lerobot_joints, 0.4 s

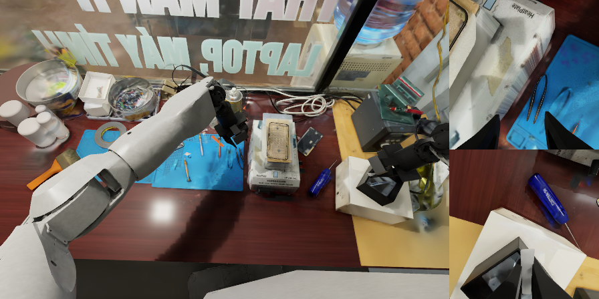R joints 42 -57 -25 120 15 -10 79, 314 -430 210, 4 27 -96, 100 0 4, 8. L joints 52 18 -73 -70 -11 -33 79, 540 -88 146, -36 -35 -86, -27 93 -26, 41. Torso joints -189. Base. Head -12 62. Camera 170 47 818, 46 -10 -88, -21 -98 0
{"right_j1.pos": 41.6, "right_j2.pos": -56.6, "right_j3.pos": -24.6, "right_j4.pos": 119.8, "right_j5.pos": 15.3, "right_j6.pos": -9.8, "right_j7.pos": 78.7, "right_grip.pos": 9, "left_j1.pos": 52.1, "left_j2.pos": 18.2, "left_j3.pos": -73.0, "left_j4.pos": -69.6, "left_j5.pos": -10.7, "left_j6.pos": -32.9, "left_j7.pos": 78.6, "left_grip.pos": 46, "t1.pos": -188.9, "forward.pos": 0.0, "left.pos": 0.0, "turn_left.pos": 0.0, "pan.pos": -12.3, "tilt.pos": 62.0}

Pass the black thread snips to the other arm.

{"right_j1.pos": 44.3, "right_j2.pos": -58.2, "right_j3.pos": -26.3, "right_j4.pos": 120.2, "right_j5.pos": 24.4, "right_j6.pos": -10.4, "right_j7.pos": 81.1, "right_grip.pos": 0, "left_j1.pos": 53.7, "left_j2.pos": 15.3, "left_j3.pos": -76.7, "left_j4.pos": -66.1, "left_j5.pos": -19.6, "left_j6.pos": -37.0, "left_j7.pos": 76.4, "left_grip.pos": 47, "t1.pos": -188.9, "forward.pos": 0.0, "left.pos": 0.0, "turn_left.pos": 0.0, "pan.pos": -12.3, "tilt.pos": 62.0}
